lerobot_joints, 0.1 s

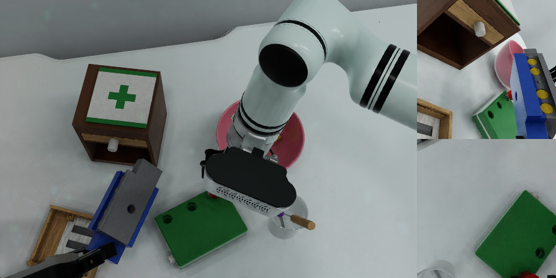R joints 60 101 -124 -65 68 79 -102, 344 -68 112, -3 19 -98, 51 85 15, 31. L joints -4 -88 130 68 37 47 -116, 278 116 119, 33 -83 -45, -33 -55 77, 19. Camera 96 1 806, 42 -8 -90, -18 -98 0
{"right_j1.pos": 59.5, "right_j2.pos": 100.6, "right_j3.pos": -123.6, "right_j4.pos": -65.3, "right_j5.pos": 67.6, "right_j6.pos": 79.4, "right_j7.pos": -102.3, "right_grip.pos": 50, "left_j1.pos": -4.0, "left_j2.pos": -87.6, "left_j3.pos": 130.0, "left_j4.pos": 67.8, "left_j5.pos": 37.2, "left_j6.pos": 47.4, "left_j7.pos": -116.2, "left_grip.pos": 30}

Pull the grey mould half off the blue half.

{"right_j1.pos": 50.8, "right_j2.pos": 93.9, "right_j3.pos": -119.2, "right_j4.pos": -70.6, "right_j5.pos": 76.6, "right_j6.pos": 78.5, "right_j7.pos": -98.0, "right_grip.pos": 51, "left_j1.pos": -5.9, "left_j2.pos": -84.3, "left_j3.pos": 132.7, "left_j4.pos": 78.4, "left_j5.pos": 45.3, "left_j6.pos": 38.4, "left_j7.pos": -112.8, "left_grip.pos": 0}
